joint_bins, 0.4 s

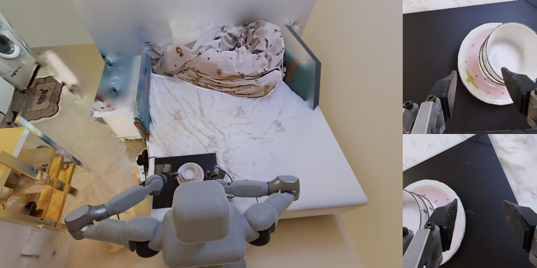R joints -17 44 -58 125 103 20 76, 407 -93 179, 58 4 -81, -30 -92 -26, 50. L joints 19 -22 44 -125 -106 21 -44, 415 164 203, 47 -25 -85, -17 -97 19, 49. Camera -83 -5 1455, 54 -3 -84, -9 -100 -2

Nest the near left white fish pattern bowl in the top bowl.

done
